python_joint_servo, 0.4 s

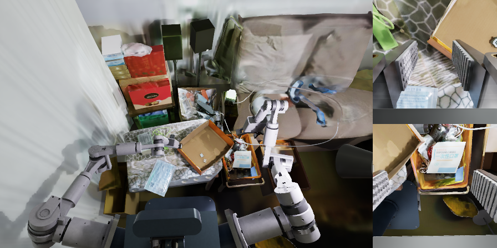R joints -61 81 120 -105 19 141 -3, 449 -409 253, -3 3 -100, 0 -100 -3, 81. L joints 23 95 -22 -76 -49 73 -74, 460 8 130, 24 -22 -95, -27 -95 15, 37. Camera -20 -42 1331, 47 -2 -88, -4 -100 0
right.servo_j([-1.065, 1.410, 2.099, -1.836, 0.333, 2.452, -0.049])
right.gripper.move(0.081)
left.servo_j([0.399, 1.655, -0.379, -1.319, -0.854, 1.270, -1.287])
left.gripper.move(0.037)

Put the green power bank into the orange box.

left.servo_j([0.505, 1.643, -0.481, -1.352, -0.737, 1.366, -1.393])
left.gripper.move(0.039)
